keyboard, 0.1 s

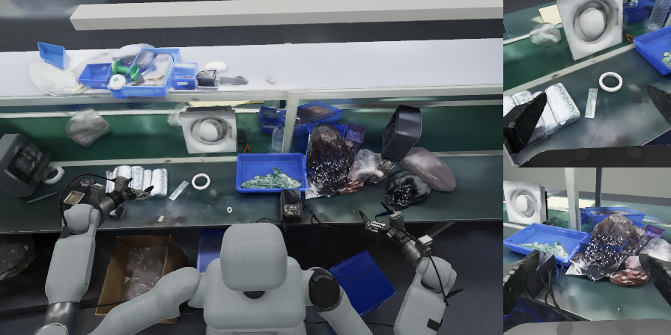R 449 955 467, -36 27 89, 93 0 37, 100. L -471 947 583, 29 56 77, 93 1 -36, 100. Camera 1275, -1 82 57, 100 2 0

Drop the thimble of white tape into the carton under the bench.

L> d8 f6 w1
